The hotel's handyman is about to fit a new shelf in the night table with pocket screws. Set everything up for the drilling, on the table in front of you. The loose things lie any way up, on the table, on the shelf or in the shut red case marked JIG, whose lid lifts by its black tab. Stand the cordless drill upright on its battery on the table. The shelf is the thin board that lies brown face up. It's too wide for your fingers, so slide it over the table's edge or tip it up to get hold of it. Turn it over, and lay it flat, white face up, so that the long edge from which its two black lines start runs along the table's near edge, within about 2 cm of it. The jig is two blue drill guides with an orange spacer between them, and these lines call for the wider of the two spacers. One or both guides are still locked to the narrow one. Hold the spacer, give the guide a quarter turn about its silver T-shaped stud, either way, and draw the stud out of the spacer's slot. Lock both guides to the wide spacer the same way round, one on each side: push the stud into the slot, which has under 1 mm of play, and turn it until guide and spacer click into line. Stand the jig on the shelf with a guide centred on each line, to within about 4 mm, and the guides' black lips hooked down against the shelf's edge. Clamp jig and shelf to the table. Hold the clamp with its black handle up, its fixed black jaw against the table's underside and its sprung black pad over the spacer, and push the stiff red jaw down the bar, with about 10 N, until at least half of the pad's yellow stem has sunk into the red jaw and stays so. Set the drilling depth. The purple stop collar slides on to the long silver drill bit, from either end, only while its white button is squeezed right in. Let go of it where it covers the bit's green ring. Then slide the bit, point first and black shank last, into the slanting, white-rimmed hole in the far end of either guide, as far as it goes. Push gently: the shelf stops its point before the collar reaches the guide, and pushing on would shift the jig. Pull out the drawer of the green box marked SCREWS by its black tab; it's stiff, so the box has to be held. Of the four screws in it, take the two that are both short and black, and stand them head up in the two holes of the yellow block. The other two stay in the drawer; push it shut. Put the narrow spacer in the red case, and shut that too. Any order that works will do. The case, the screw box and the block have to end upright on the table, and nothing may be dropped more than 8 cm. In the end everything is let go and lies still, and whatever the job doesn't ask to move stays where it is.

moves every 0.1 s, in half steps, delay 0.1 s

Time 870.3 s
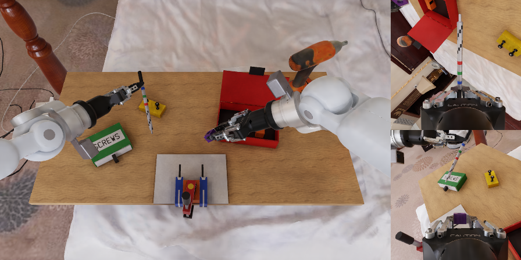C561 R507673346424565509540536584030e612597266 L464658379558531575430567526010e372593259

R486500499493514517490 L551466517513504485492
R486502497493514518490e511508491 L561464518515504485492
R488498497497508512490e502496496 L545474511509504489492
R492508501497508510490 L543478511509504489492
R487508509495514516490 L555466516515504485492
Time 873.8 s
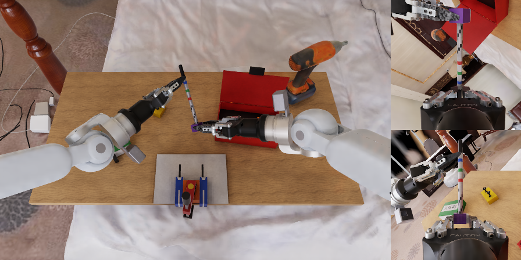C561 R498675355411539525545559567030e613607268 L490652379567502574448573544010e379605274

R495486514
R495482516 L504502498
R495480518 L506502498
R497486512 L504502498
R498498504
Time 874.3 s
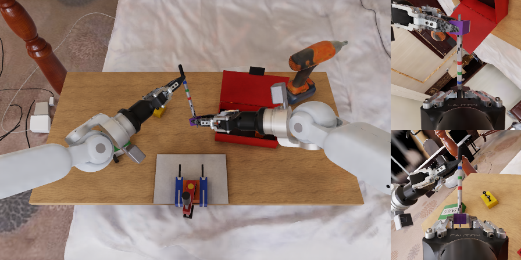C561 R497672358411539525545559567030e612607269 L490652379567502574448574544010e379605274

hold
Re504508498
Re504508498
hold
hold
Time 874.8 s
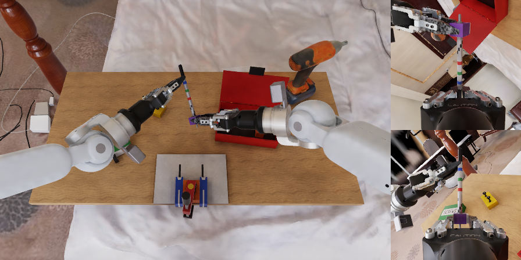C561 R497672358411539525545559567030e611607270 L490653379567502574448574544010e379605274

hold
R497488512
R492476527
R486470537
R486470537500502502490
R488470537
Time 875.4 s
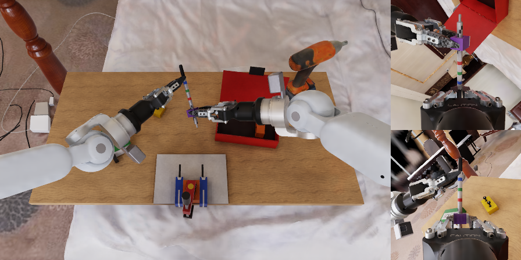C561 R494667364411538525544560567030e609606273 L491653379567502574448573544010e379605274

R488470535
R488468537
R488470537
R492476529
R493484520
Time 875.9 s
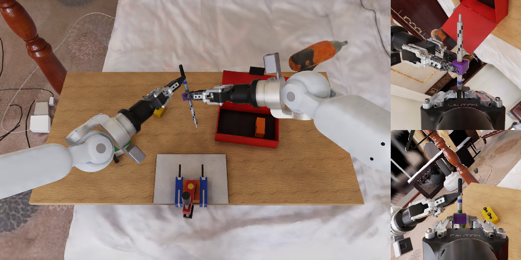C561 R492660372411538525544560567030e604605277 L490653379567502574448573544010e379605274

R497492510
R498496504
hold
hold
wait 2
R500500500498500500525
